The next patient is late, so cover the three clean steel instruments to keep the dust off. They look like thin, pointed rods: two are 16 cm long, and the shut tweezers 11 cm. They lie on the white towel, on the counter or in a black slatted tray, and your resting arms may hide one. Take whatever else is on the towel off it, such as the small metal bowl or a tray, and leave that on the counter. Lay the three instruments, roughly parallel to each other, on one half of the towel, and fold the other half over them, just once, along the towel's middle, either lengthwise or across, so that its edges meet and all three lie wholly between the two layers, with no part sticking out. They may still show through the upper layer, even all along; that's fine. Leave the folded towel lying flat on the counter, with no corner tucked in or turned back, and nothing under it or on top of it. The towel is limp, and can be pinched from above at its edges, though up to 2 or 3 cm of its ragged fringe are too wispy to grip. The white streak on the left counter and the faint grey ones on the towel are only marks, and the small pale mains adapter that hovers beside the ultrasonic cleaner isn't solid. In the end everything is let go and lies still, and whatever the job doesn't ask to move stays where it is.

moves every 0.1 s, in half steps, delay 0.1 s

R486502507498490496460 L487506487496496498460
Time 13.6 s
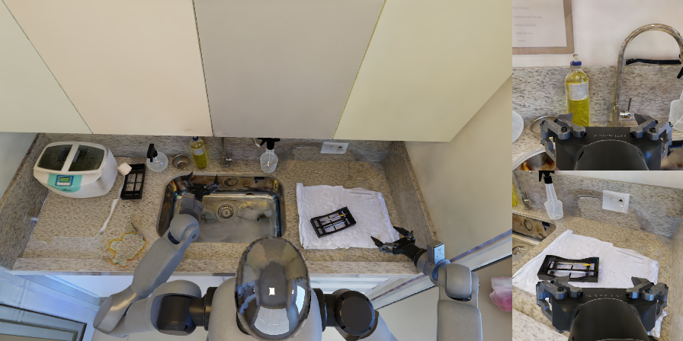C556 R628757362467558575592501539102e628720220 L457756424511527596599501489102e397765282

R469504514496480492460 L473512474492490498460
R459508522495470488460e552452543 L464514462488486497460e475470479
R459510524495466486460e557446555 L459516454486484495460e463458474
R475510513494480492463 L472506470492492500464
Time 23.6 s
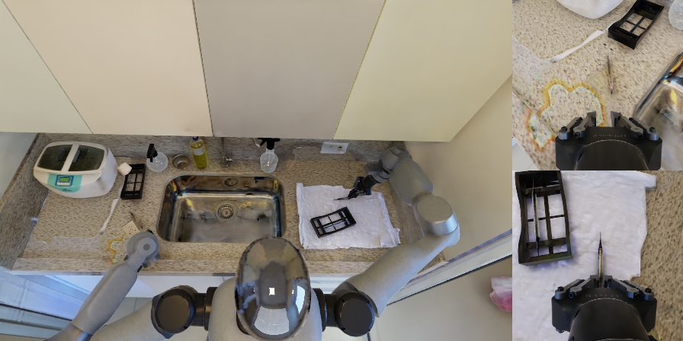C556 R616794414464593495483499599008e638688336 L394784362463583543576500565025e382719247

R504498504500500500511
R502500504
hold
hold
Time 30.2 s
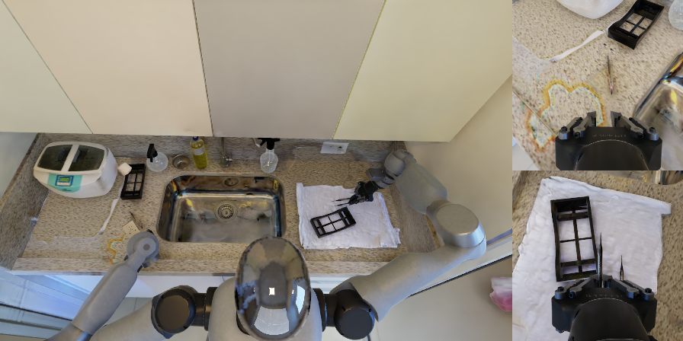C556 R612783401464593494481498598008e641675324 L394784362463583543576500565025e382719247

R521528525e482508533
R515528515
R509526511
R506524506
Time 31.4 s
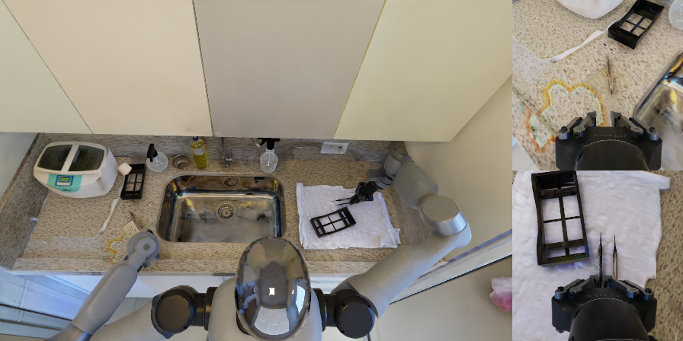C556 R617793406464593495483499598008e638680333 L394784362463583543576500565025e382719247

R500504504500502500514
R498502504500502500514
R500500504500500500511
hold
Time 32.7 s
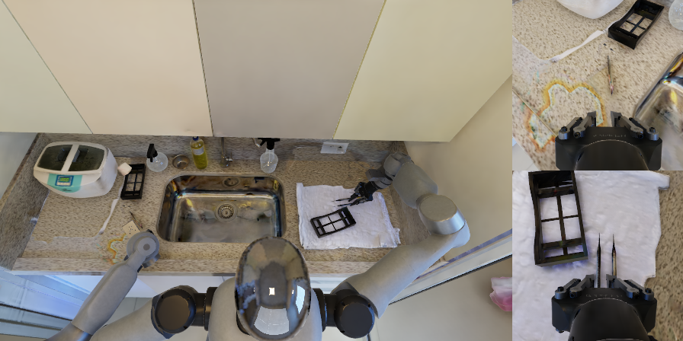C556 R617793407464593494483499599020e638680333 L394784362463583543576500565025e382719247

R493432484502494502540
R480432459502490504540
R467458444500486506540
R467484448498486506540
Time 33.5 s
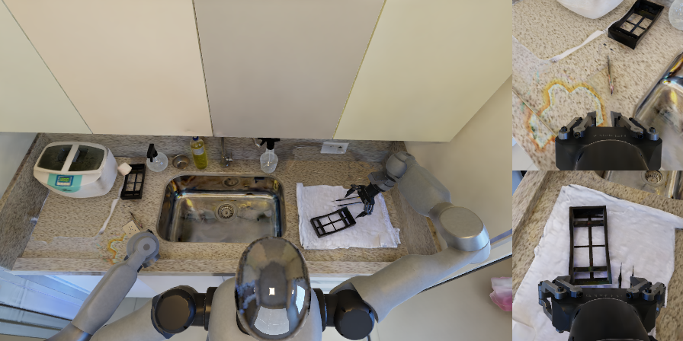C556 R609780393460591489471499596100e642674321 L394784362463583543576500565025e382719247

R491498481500494500500
R489498483
R491498485500498502500
R493498488
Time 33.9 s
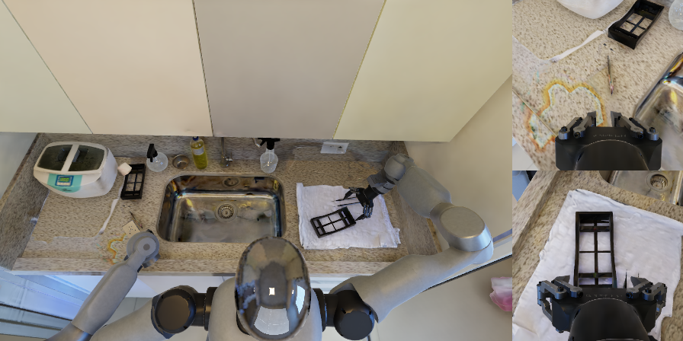C556 R607780390460591488468499595101e642671320 L394784362463583543576500565025e382719247

R493498490500498500500e494488498
R495500490500496500500e492486502
R494498492
R494498492
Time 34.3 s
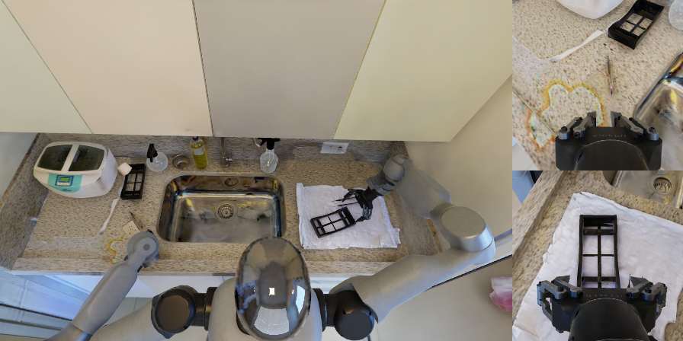C556 R606780388460591486466499594101e641670320 L394784362463583543576500565025e382719247

R494498496
hold
hold
hold
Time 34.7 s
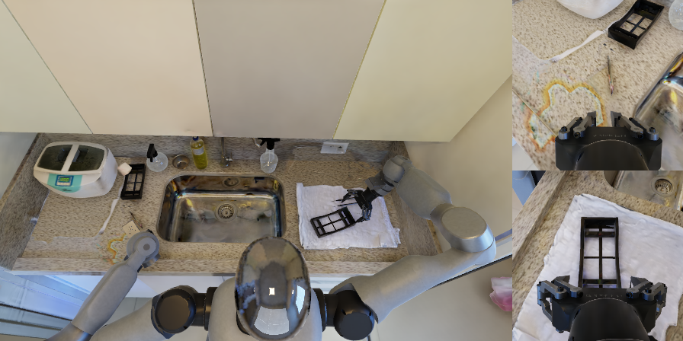C556 R605780387460591486466499594101e641670319 L394784362463583543576500565025e382719247

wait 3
R482514493500498504500
R463528486498498508500
R453540477495496510500
R451542477495498510500
R461540482496498506500
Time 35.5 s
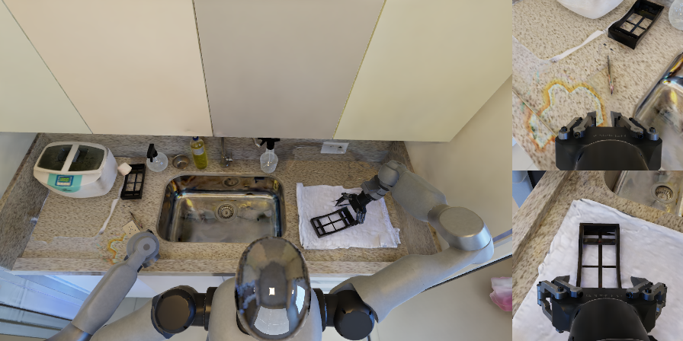C556 R598785385456588485465498594101e642672321 L394784362463583543576500565025e382719247

R473536486
R480534491
R480534491
R488522491498500500494
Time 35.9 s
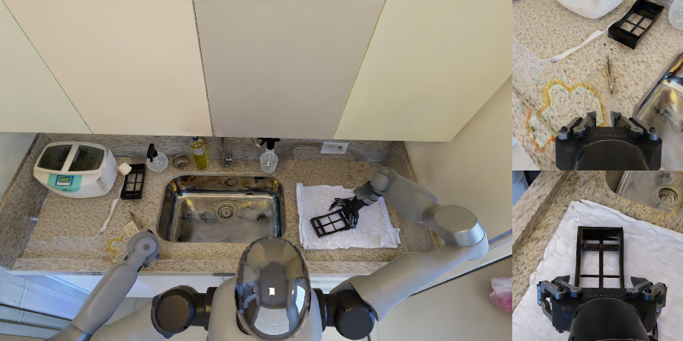C556 R593792383454587484465498594101e641674323 L394784362463583543576500565025e382719247

R494508494498500500494
R498500500500500500489
R498500500500500500489
R498500500500498500489
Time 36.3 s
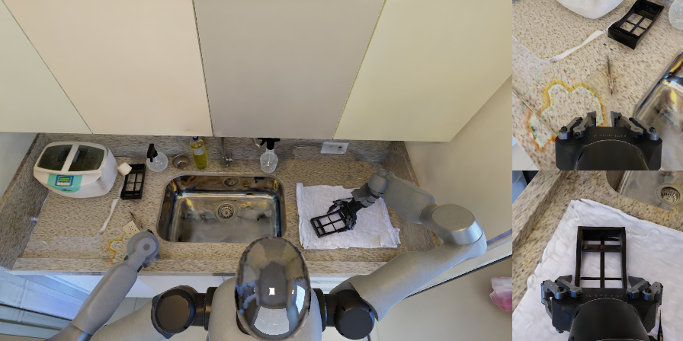C556 R592794382454587484465499594091e641674324 L394784362463583543576500565025e382719247

R498500500500498500489
R500500500500500500489
R500502500500500500494
R500502500500500500494
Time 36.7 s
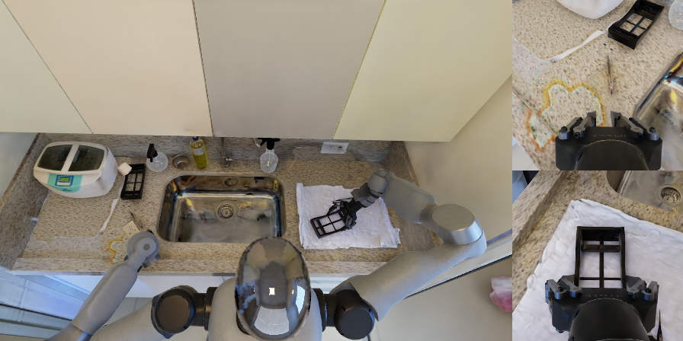C556 R592794382454587484465499594086e641674324 L394784362463583543576500565025e382719247

R500484500500500500494
R500468500500500500504
R500458502e509494476
R500458500e511496477
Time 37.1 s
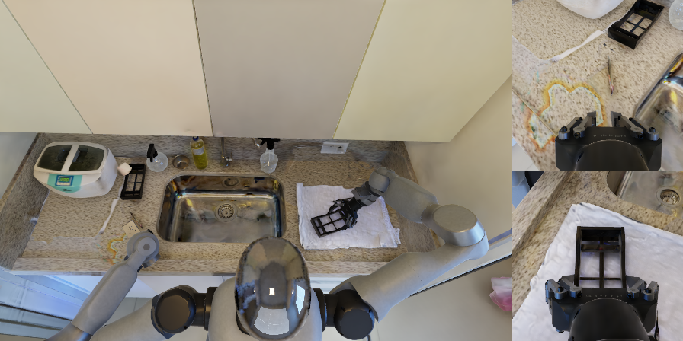C556 R592790382454587483465499594086e641673323 L394784362463583543576500565025e382719247

R498474502
R496490504
hold
hold
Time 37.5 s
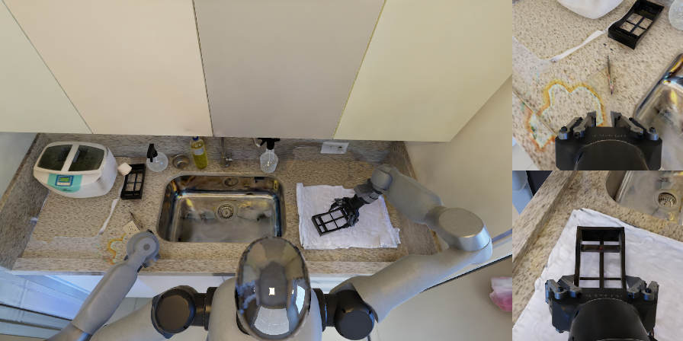C556 R592786382454587484465499594086e642673321 L394784362463583543576500565025e382719247

R491498526500504502500
R485498551502510502500
R486500569502512498500
R484502571502512498500
R484502569502510500500
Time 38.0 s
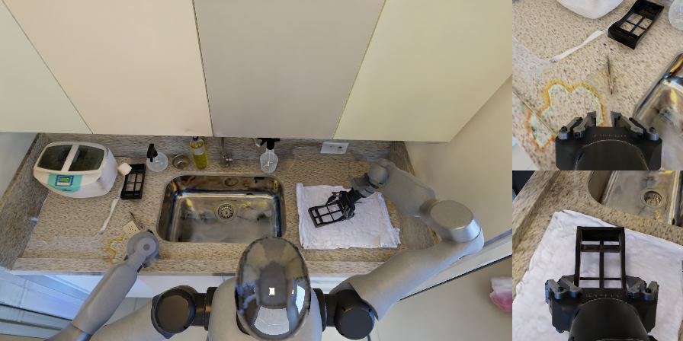C556 R589786392453587487471498596086e638673327 L394784362463583543576500565025e382719247

R486502569502510500500
R486502573502512498500
R484500571502512500500e478520537
R484500571502512500500e480522535
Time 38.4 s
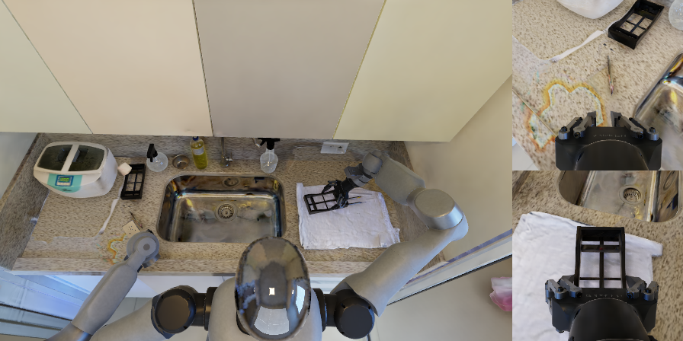C556 R585786406452587492479497598086e633675336 L394784362463583543576500565025e382719247

R484500571502512500500
R482500569502510500500
R484500569502512498500
R484502571502512498500
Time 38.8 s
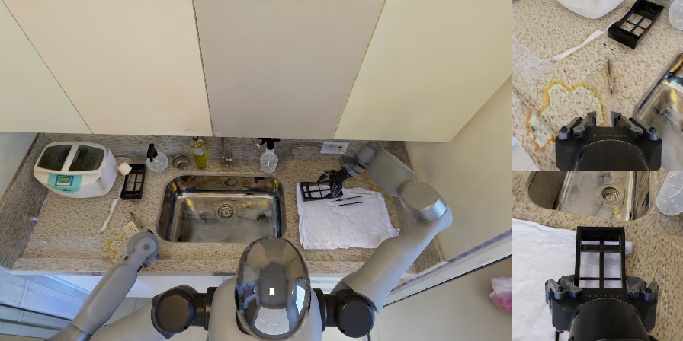C556 R581786420451587497487496599086e627679344 L394784362463583543576500565025e382719247

R484500571502510500500
R484504571502512500500
R486504569502512500500
R487504559502510500500
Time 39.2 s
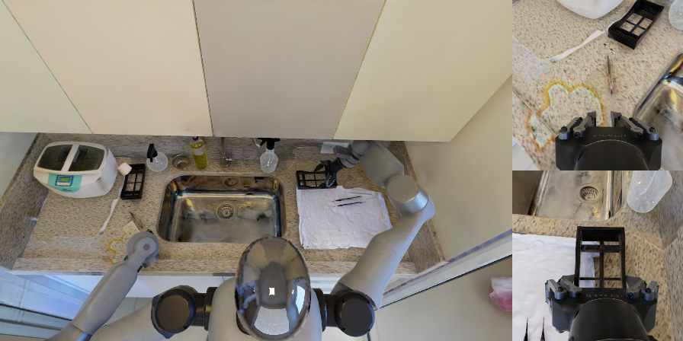C556 R577786434451587502496495600086e620683352 L394784362463583543576500565025e382719247

R494502540502506498500
R497510526
R495518524500502500500
R495522520
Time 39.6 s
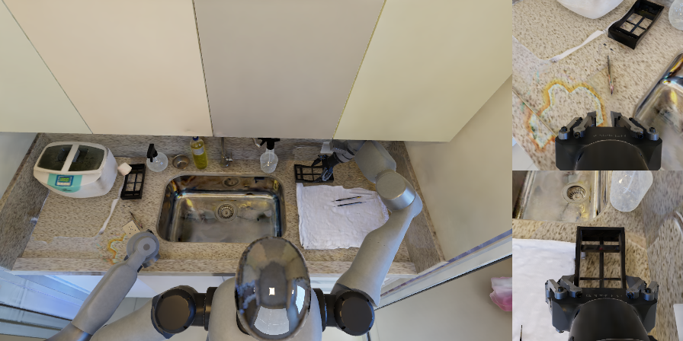C556 R575788442451587505499494600086e615687356 L394784362463583543576500565025e382719247

R497516518502502500500
R499508512
R500506508
R498508508
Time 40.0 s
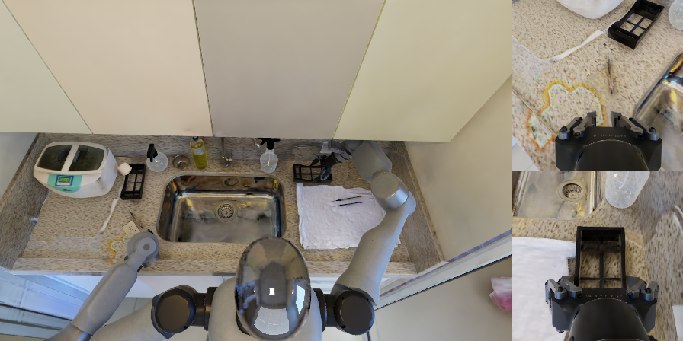C556 R575791444451587506500494600086e613691358 L394784362463583543576500565025e382719247

R498510508
R498510506
R500510506
R498508506
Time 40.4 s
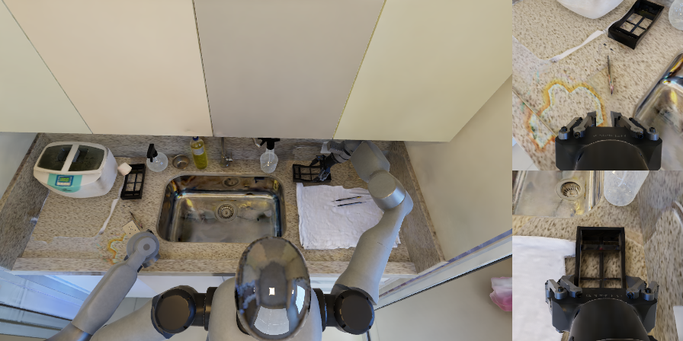C556 R574793446451587506500493600086e612692359 L394784362463583543576500565025e382719247

R498506504
R498502502500500500514
R500500502500502500514
R500500502500502500511
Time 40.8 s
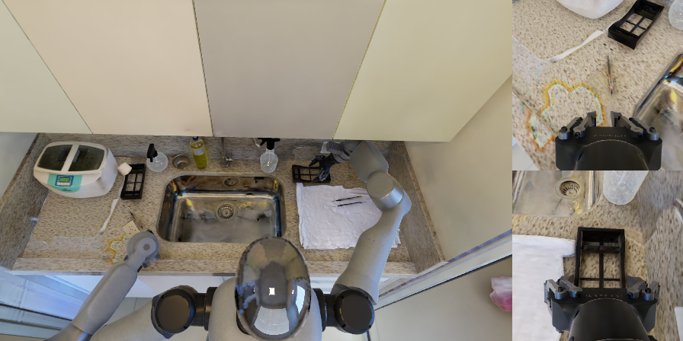C556 R574794446451587506501493600092e611693360 L394784362463583543576500565025e382719247

hold
hold
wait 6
L489504521498498500500
L478510541498496500500
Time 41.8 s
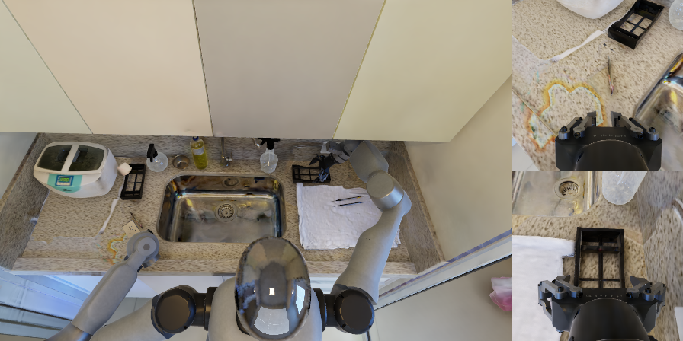C556 R574794446451587506501493600099e611693360 L394785362463583542576500565025e381718249

L469512550
L473512547500496500500
L476510539
L482508531
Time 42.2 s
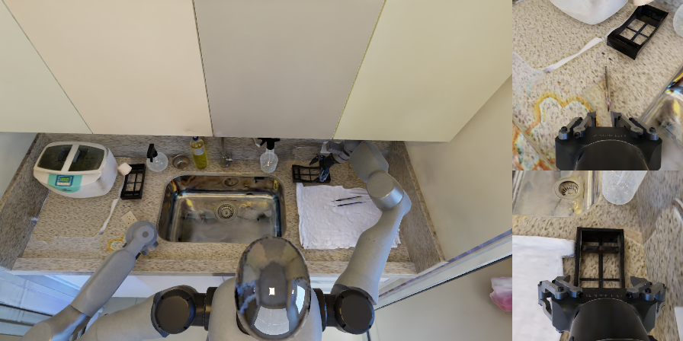C556 R574794446451587506501494600099e611693360 L389786372462583541575501567025e377716259

L489506519e491482524
L491504518500498500500e493482522
L491504516
L491502516
